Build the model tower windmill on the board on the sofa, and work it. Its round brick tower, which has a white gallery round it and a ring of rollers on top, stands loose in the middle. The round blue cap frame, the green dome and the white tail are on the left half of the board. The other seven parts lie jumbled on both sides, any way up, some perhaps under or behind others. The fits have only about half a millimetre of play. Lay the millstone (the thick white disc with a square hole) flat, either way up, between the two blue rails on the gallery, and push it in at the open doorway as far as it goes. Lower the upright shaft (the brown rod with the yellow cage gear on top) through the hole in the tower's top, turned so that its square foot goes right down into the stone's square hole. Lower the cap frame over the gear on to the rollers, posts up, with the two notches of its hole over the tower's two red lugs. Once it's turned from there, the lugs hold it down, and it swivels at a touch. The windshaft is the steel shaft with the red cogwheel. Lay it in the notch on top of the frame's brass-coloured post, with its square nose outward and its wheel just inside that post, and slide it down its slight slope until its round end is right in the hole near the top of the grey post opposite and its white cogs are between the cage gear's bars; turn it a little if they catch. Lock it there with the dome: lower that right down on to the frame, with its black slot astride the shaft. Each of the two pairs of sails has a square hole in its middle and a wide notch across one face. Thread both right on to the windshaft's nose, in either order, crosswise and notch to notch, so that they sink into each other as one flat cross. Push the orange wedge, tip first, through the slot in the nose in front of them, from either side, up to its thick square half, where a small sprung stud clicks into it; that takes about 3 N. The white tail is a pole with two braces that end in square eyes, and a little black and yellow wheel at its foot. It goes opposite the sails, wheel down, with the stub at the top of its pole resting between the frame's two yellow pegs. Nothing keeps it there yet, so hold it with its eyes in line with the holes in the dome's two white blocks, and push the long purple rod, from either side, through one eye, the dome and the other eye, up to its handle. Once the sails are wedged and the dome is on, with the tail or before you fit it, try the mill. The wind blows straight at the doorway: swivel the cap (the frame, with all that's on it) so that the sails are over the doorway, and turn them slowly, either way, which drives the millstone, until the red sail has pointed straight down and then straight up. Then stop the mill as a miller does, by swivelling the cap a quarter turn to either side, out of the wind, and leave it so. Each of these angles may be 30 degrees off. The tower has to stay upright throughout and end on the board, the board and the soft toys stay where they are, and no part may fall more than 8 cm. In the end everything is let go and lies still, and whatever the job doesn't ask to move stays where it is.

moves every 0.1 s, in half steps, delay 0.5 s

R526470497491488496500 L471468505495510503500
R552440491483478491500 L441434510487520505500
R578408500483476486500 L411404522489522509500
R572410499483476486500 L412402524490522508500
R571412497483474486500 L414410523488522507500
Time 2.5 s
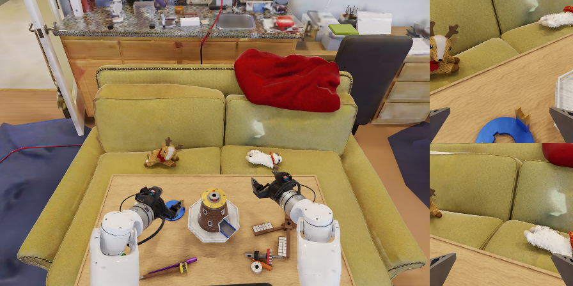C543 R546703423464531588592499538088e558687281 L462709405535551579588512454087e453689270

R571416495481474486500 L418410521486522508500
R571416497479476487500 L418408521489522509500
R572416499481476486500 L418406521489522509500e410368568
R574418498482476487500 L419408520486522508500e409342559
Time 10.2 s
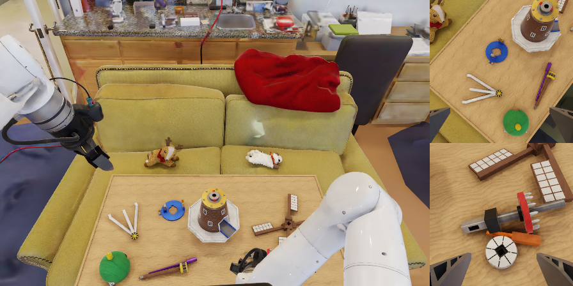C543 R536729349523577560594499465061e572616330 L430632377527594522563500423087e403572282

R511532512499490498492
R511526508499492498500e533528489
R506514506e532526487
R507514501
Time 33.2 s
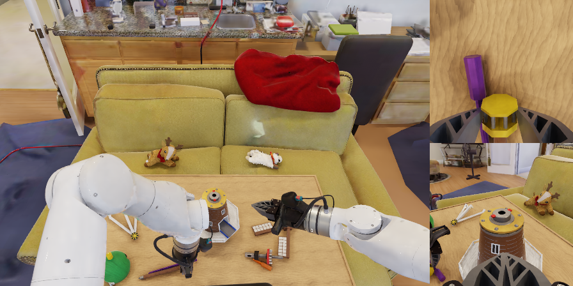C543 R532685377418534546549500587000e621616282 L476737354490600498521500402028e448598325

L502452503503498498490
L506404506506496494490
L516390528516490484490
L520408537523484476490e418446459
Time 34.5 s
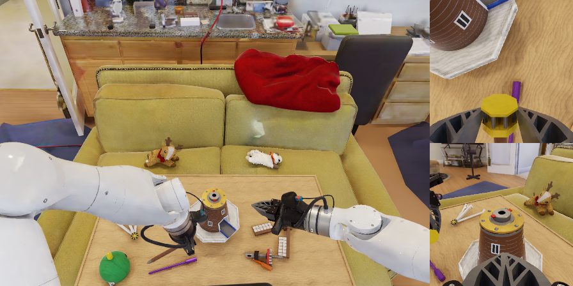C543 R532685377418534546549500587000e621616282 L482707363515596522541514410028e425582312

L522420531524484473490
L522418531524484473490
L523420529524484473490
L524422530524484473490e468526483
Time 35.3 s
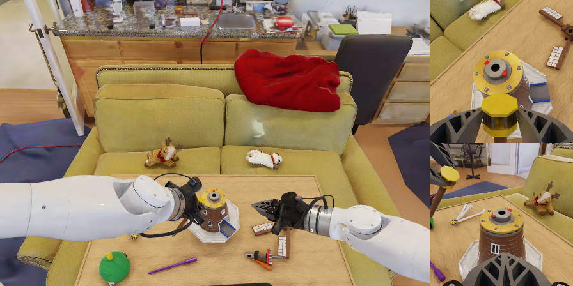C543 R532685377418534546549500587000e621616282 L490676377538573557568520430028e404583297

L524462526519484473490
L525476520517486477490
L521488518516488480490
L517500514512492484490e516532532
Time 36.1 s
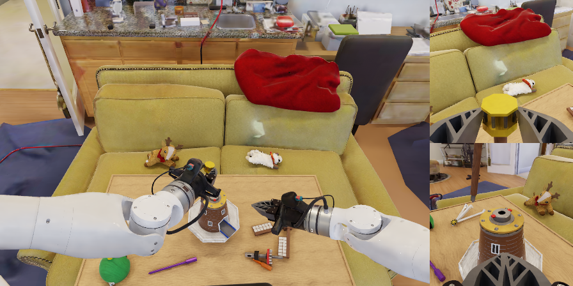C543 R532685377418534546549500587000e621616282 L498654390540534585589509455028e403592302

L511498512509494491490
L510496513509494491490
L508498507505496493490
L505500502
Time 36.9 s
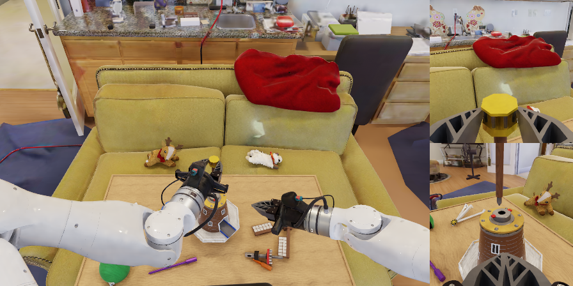C543 R532685377418534546549500587000e621616282 L501653395536518592593501463028e409599310

L501496502
hold
hold
hold
hold
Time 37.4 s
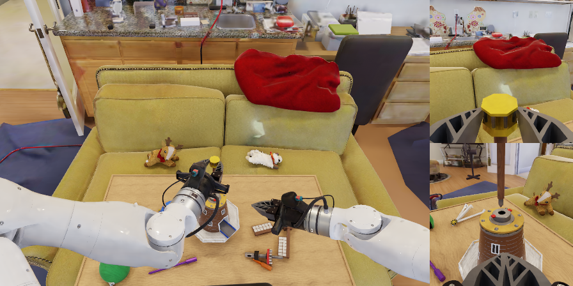C543 R532685377418534546549500587000e621616282 L501653395536518592593500464028e409600311

L502506499
L500512500501500502490
L500518500
L497522499
L497522499501500502490
L497516499
L497512499
L497506499
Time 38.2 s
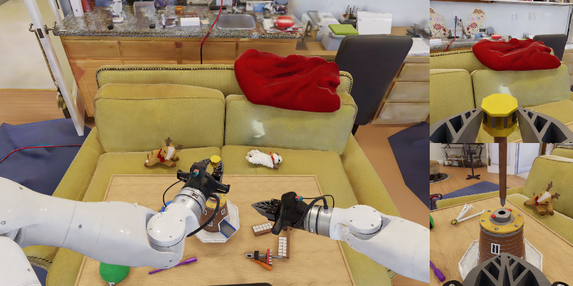C543 R532685377418534546549500587000e621616282 L502654395536516592593500463028e410600312

L497506499
L497504499
L497504499
L499504498
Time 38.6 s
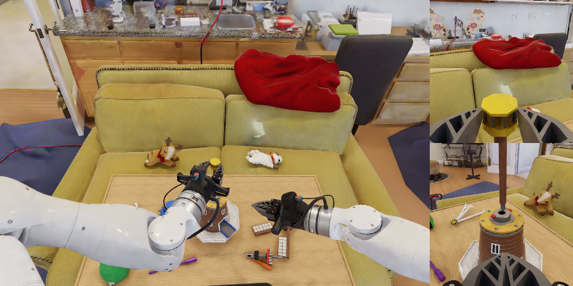C543 R532685377418534546549500587000e621616282 L502656395536516592593501463028e411601313

hold
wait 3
L500504500
L500506500
L500508500
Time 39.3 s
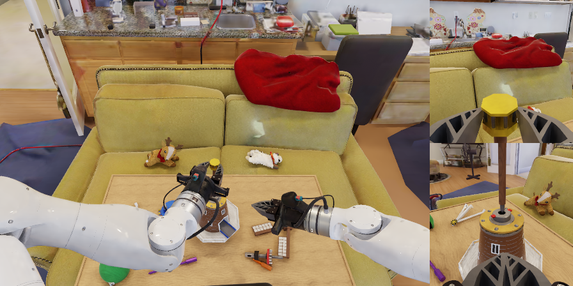C543 R532685377418534546549500587000e621616282 L502657395536516592593501464028e411602313

L501508502
L499510503
L498512501
L498512501
L499514503
L499514503
L498512501
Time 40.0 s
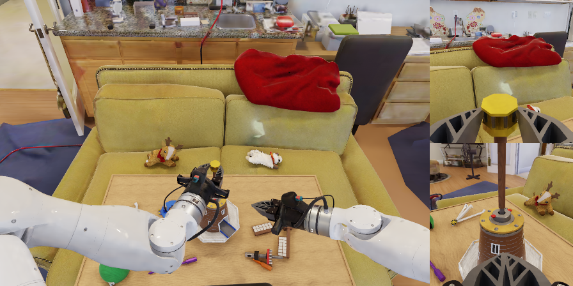C543 R532685377418534546549500587000e621616282 L502658395536516592593501463028e411602313

L498506501
L498506501
L498506501
L500506500
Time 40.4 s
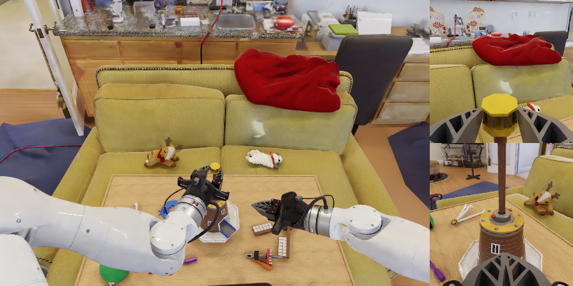C543 R532685377418534546549500587000e621616282 L502661395536516592593501463028e412603314

L500506500
L500500500
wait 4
L502496499502500499490
L502494499
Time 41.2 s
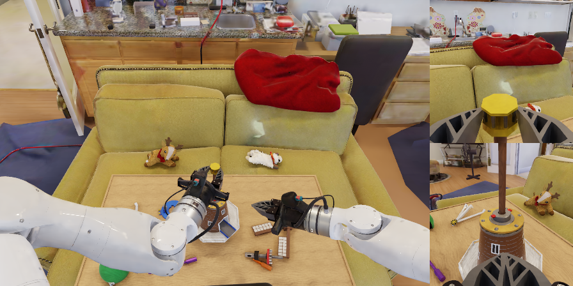C543 R532685377418534546549500587000e621616282 L502661395536516592593501464028e412604315

L500494500
hold
hold
hold
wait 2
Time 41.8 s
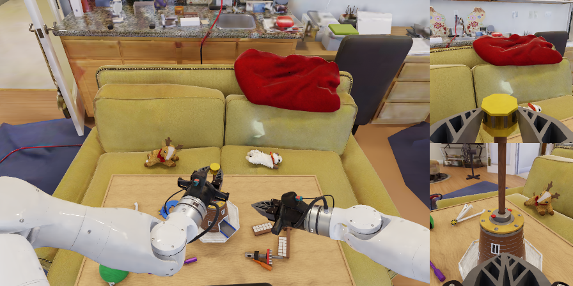C543 R532685377418534546549500587000e621616282 L502661395536516592593501464028e412604315

L500500500
L500504500
L500506500
L500506500
L500506500
L500504500
L500504500
L500504500
L500504500
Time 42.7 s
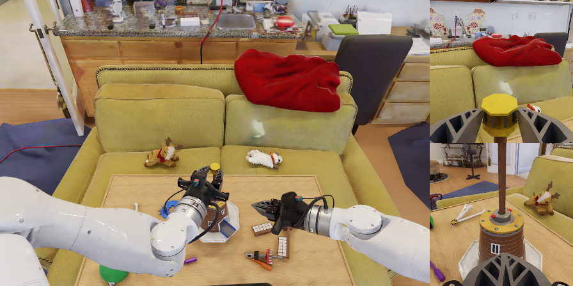C543 R532685377418534546549500587000e621616282 L502661395536515592593501464028e412604315

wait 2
L500520500
L500538500
L498554497
L498556497
L498546501
L498544501
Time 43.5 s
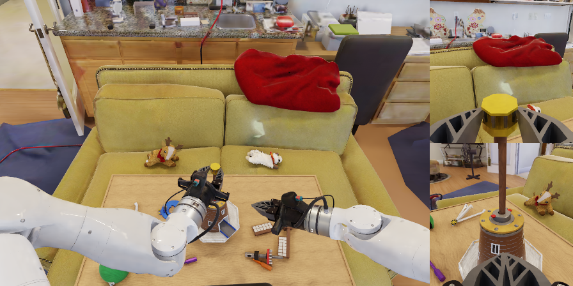C543 R532685377418534546549500587000e621616282 L502661395536515592593501464028e413605315

L498526501e502528503
L498522501e498528501
L498522501
L498524501
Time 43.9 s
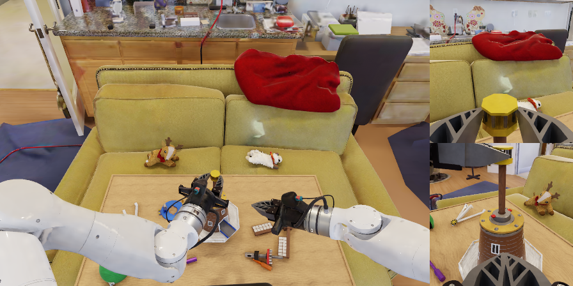C543 R532685377418534546549500587000e621616282 L502670395536515592593501463028e415609317

L498514501
L498510501
L499510503
L499514503
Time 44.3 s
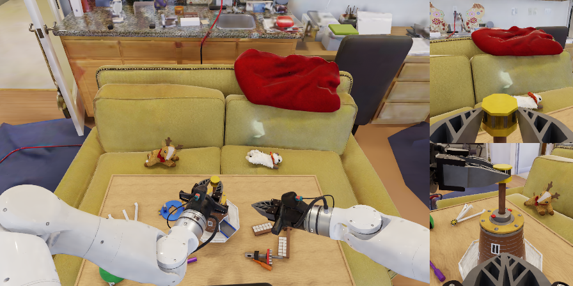C543 R532685377418534546549500587000e621616282 L502676395536516592593501463028e416614318

L498514501
L498512501
L499510503
L499504503
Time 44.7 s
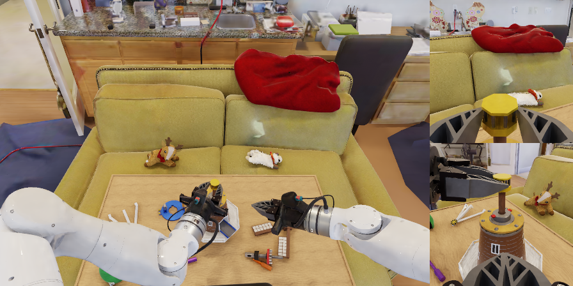C543 R532685377418534546549500587000e621616282 L502680395536516592593501463028e416617319

L500500500
hold
hold
L499504503
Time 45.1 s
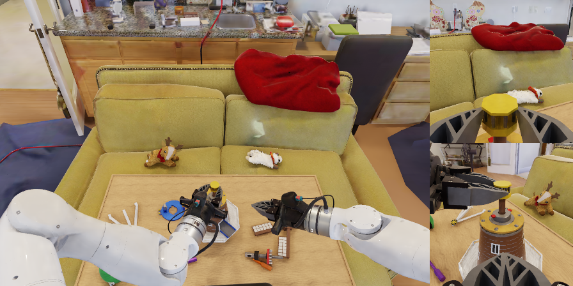C543 R532685377418534546549500587000e621616282 L502682395536516592593501463028e417618319

L499510503
L498510501
L498510501
L499512503
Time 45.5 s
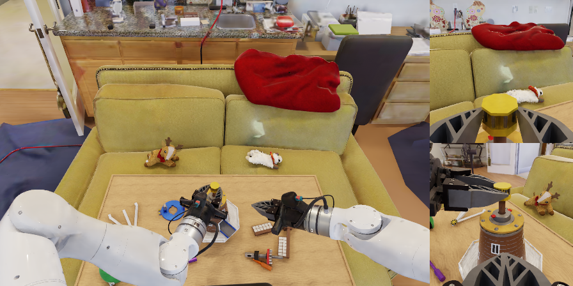C543 R532685377418534546549500587000e621616282 L502683395536516592593501464028e417619319

L499510503
L498510501
L498512501
L499508503
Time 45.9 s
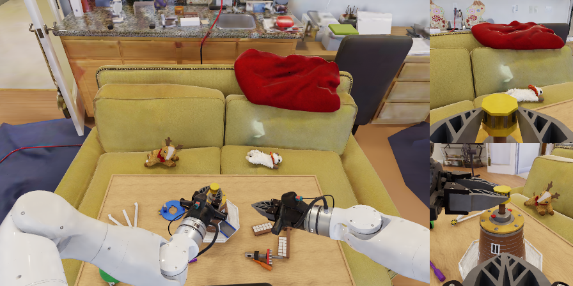C543 R532685377418534546549500587000e621616282 L502685395536516592593501464028e418620320

L499508503
L499512503
L498510501
L498508501e498516497
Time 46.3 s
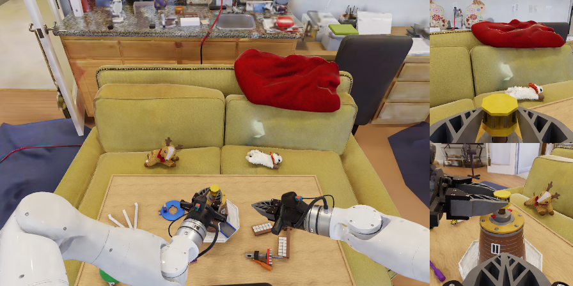C543 R532685377418534546549500587000e621616282 L502687395536516592593501463028e419622320

L498506501e496516497
L498506501
hold
hold
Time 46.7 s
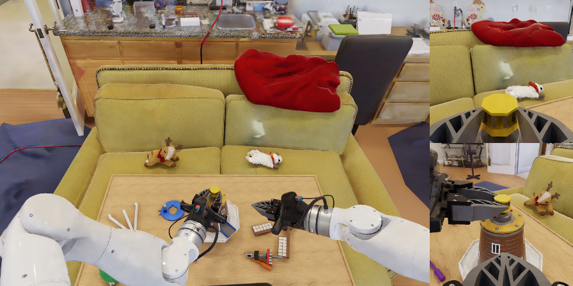C543 R532685377418534546549500587000e621616282 L502689395536515592593501464028e419623320

hold
hold
L499500503501498502514
L499500503501498502514
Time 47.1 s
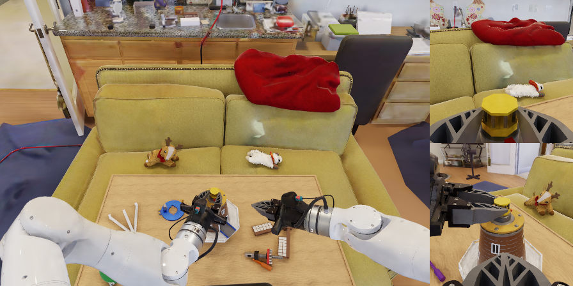C543 R532685377418534546549500587000e621616282 L502690395536515592593501464028e419625320

L501498502500500500512
hold
L500496500
L500496500
hold
L495490482
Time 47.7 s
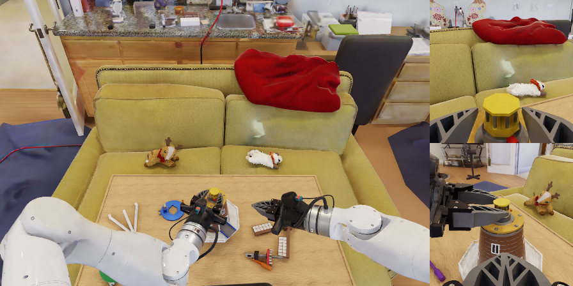C543 R532685377418534546549500587000e621616282 L502691395535516592593502464039e419625320

L490486469
L489490467
L492496482
L491496484
L491496484
L493498483
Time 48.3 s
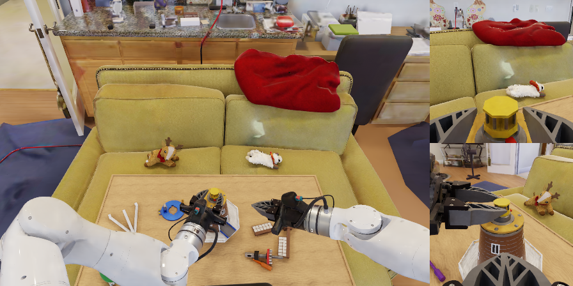C543 R532685377418534546549500587000e621616282 L501689393535515592593501464040e418624319

L494498485e486508492
L494498485e485508490
L494498485
L496498484
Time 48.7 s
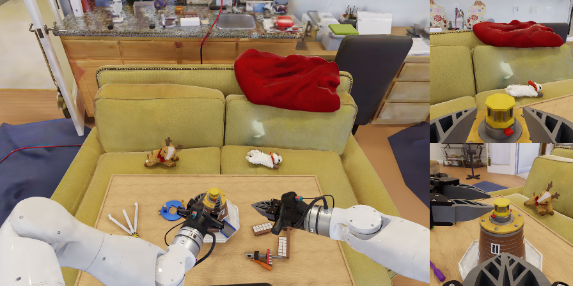C543 R532685377418534546549500587000e621616282 L500688389536515592593501464040e416623318

L496500489
L497502495
L497504499
hold
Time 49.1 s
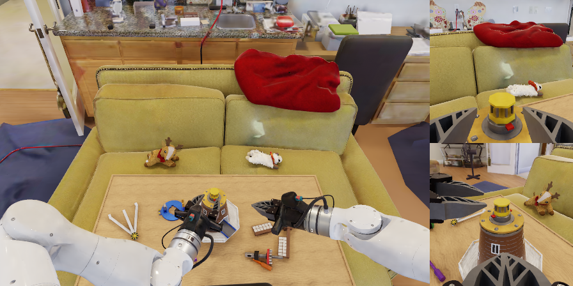C543 R532685377418534546549500587000e621616282 L498686386535515592593501464040e413623317

hold
hold
hold
hold
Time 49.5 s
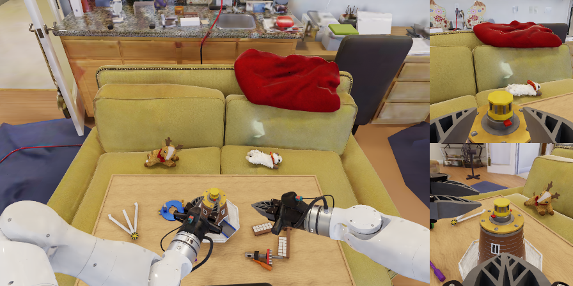C543 R532685377418534546549500587000e621616282 L498686385536515592593501464040e412623316

L473514506495492498495
L446528510489486497495
L440532511488484495500
L441536512486484496500
L440542515484482495500e474516478
L443536516486482496500e476518477
L444538515486482496494
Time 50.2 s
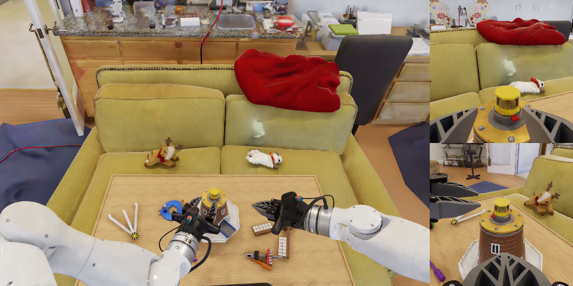C543 R532685377418534546549500587000e621616282 L495688385533518593594500467038e411623315

L443540518484482495494
L443538518485484494500
L449540524486482496500
L451548527484480495500
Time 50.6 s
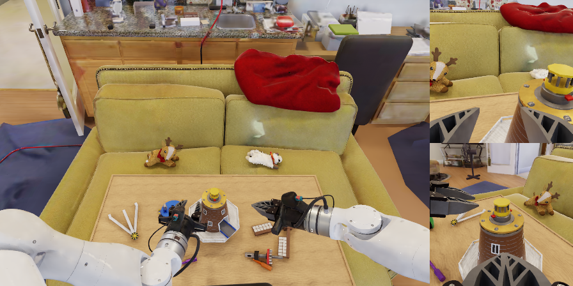C543 R532685377418534546549500587000e621616282 L482695388522526594598495478036e407624312

L468540525486484496500e501522497
L466540526486484496500e503524496
L465544524485482494500
L465538524488484495500
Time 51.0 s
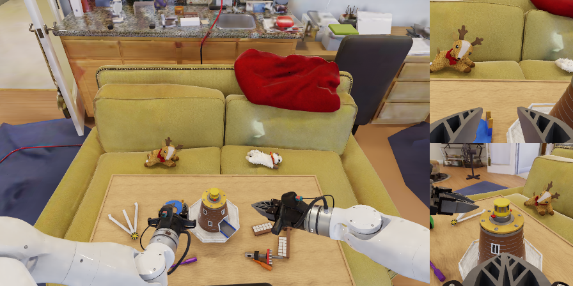C543 R532685377418534546549500587000e621616282 L471703392512536593599490491031e404626309

L484524516492492498500
L489522513493492499500
L492522514494492497500
L493522513494492497500
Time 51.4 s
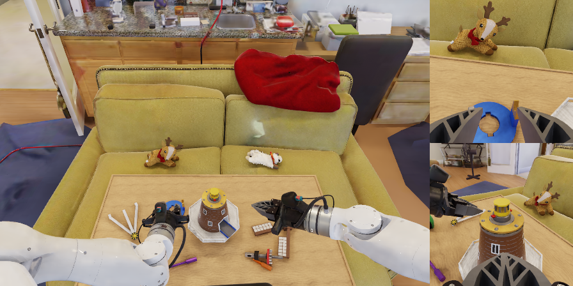C543 R532685377418534546549500587000e621616282 L464711396503544590599488503031e404629309

L492518511495494498500
L498514508495496498500
L497514506496494497500
L498512508497494499500
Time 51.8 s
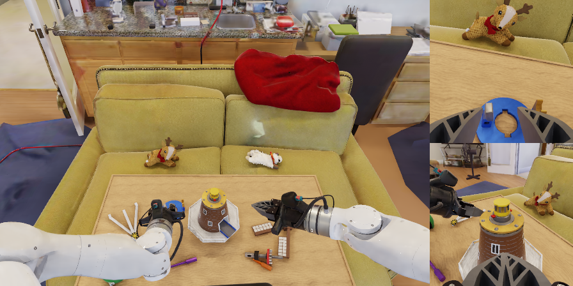C543 R532685377418534546549500587000e621616282 L458717400496551586598487513031e405631309

L497514506497496499500
L497512506496496497500
L499508503
L503502501
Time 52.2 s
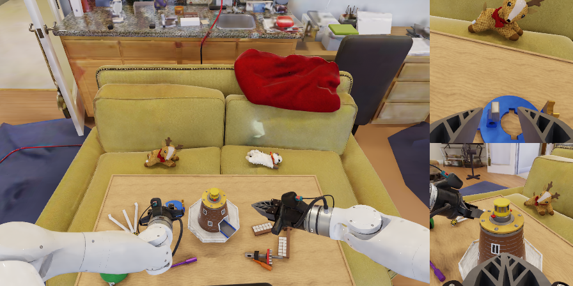C543 R532685377418534546549500587000e621616282 L457720402493554584597486518031e407632310

L503502498
L502504499
L502504499
L502502499
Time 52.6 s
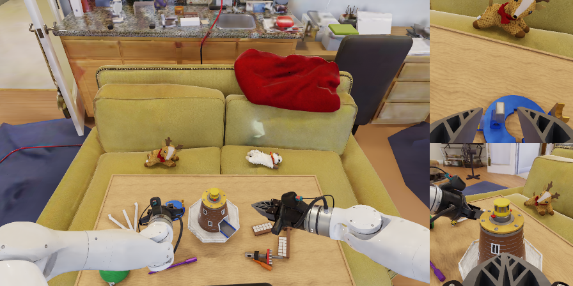C543 R532685377418534546549500587000e621616282 L455722404491556582597486521031e408633311

hold
hold
L501514511
L499524519
L497526520
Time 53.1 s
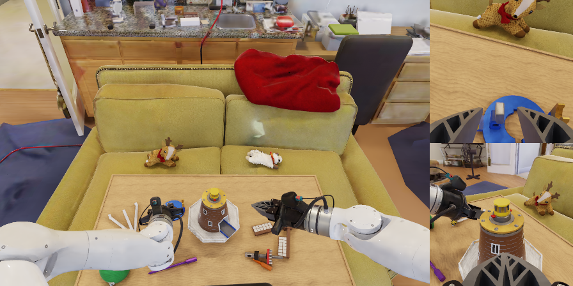C543 R532685377418534546549500587000e621616282 L455723404491556582597485521031e408634311

L495522516
L499514510
L498510508
L499510510
L497510511
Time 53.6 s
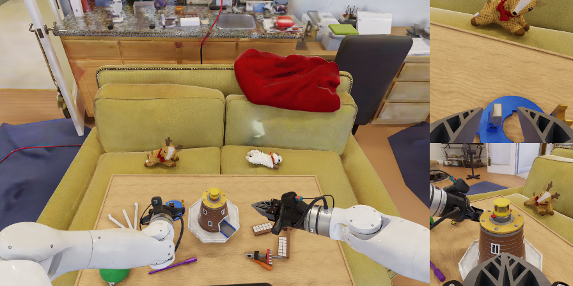C543 R532685377418534546549500587000e621616282 L456725406491556582597485521031e410635312

L499512510
L500512512
L499508507
L497504504499500503469
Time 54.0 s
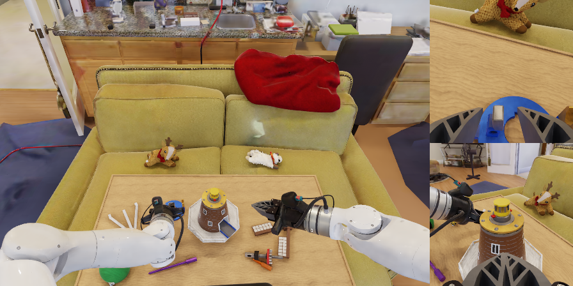C543 R532685377418534546549500587000e621616282 L455728408491556582597485521031e412637313

L498500501499500503469
L498500501500500500483
L498500501500500500491
L498498501500500500491
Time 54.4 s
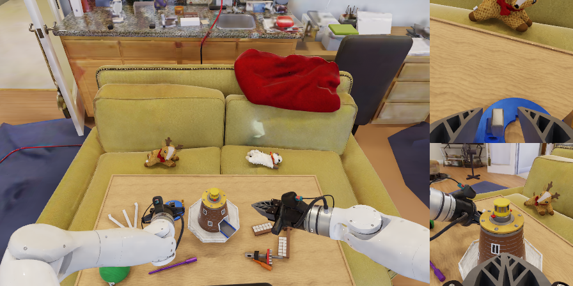C543 R532685377418534546549500587000e621616282 L455730410491556582597485521031e413638313

L498498501500500500491
hold
hold
hold
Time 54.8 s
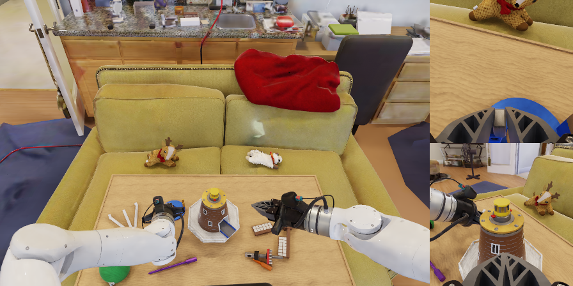C543 R532685377418534546549500587000e621616282 L455731411490557582597486521010e413638313

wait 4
L503454496
L502410492
L507382487
L511382475
L516388466502502499491e455464468
L515388464e456472463
L521388463503502498491
L531390465
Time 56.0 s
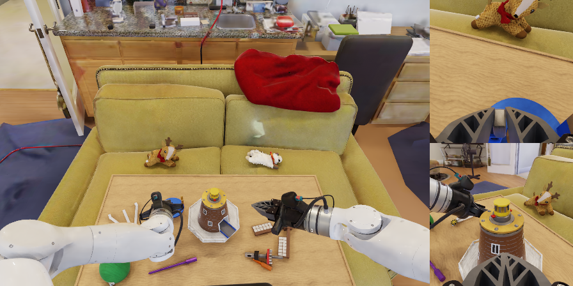C543 R532685377418534546549500587000e621616282 L455721409490557581597487521010e409633312

L541390466503504498491
L544392469503504498491
L564410476502506499491
L584426486502506499491
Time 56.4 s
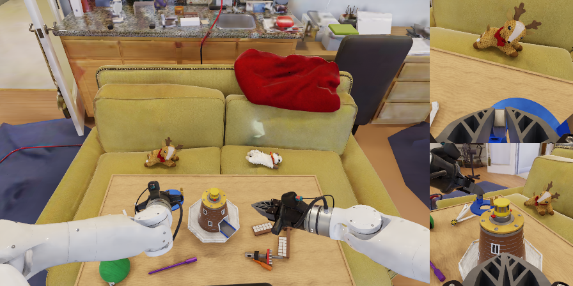C543 R532685377418534546549500587000e621616282 L457700401490557581597487521010e402625307

L591452495502506499491e551492547
L585470501e556496547
L572486501502502499491
L546492500
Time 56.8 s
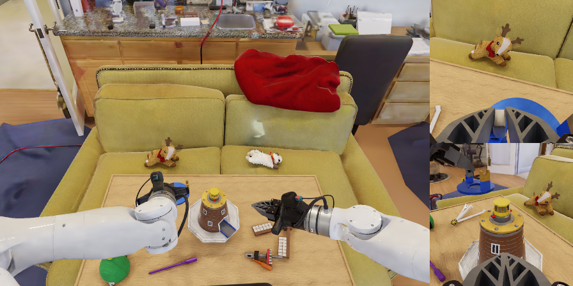C543 R532685377418534546549500587000e621616282 L464680394492557582597487519010e401618306

L533500507
L531508510e533482518
L534512508e533478518
L525506509501502502491
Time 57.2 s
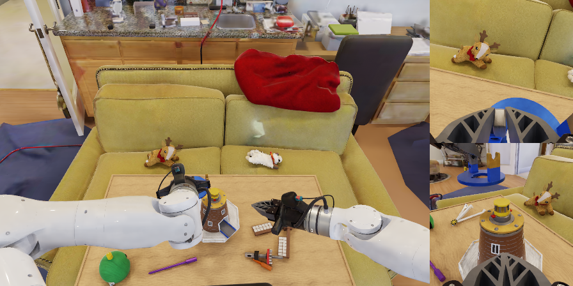C543 R532685377418534546549500587000e621616282 L480672392494557582598486516010e410615314

L521504509
L517506506
L515506503e520478507
L513508502e519472505
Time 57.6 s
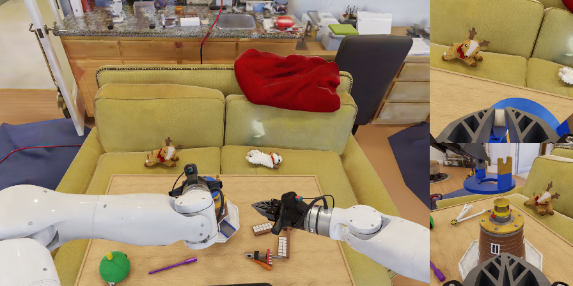C543 R532685377418534546549500587000e621616282 L488673393495557582598486516010e416614319

L513500507
L514500508
L509502504
L504502503e504488500
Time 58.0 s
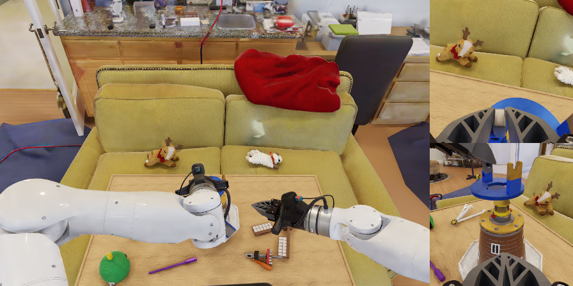C543 R532685377418534546549500587000e621616282 L492674394496557582598486515010e421612321

Le502488499
L501496502
L501496502
hold
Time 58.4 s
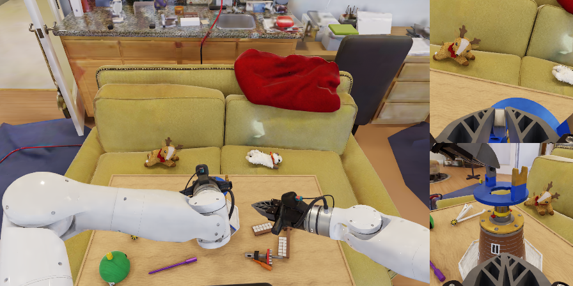C543 R532685377418534546549500587000e621616282 L494675395496556583598487514010e424609322

hold
hold
hold
L498514501500502500491
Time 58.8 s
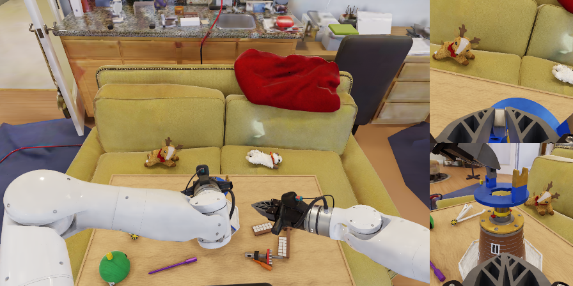C543 R532685377418534546549500587000e621616282 L494675395495557582598487515010e425608322

L498524501
L497532499
L499522498
L501518497e507486501
L502518499500502500491e509482500
L498514501
L498514501
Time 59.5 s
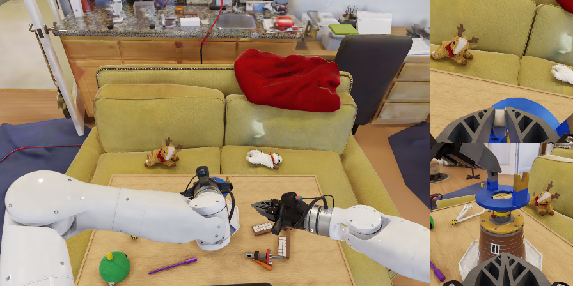C543 R532685377418534546549500587000e621616282 L495677395496556583598486514010e425609322

L500516500
L502518499
L501514497e504492500
L501506497e502488499
